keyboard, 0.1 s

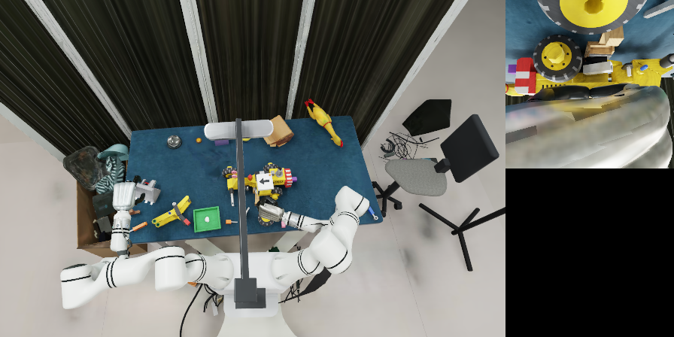R 55 1257 491, -12 56 82, -99 -5 -11, 0, tips -3 96 109, -19 100 141, -18 82 83, -33 77 73, -53 77 67. L -456 1115 480, 31 74 60, -17 -58 80, 45, tips -3 86 143, 13 126 161, 19 77 104, 39 77 99, 54 76 80. Camera 1356, 0 89 45, 100 0 0

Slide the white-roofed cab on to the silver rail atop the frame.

R> f1 w3 L> z4
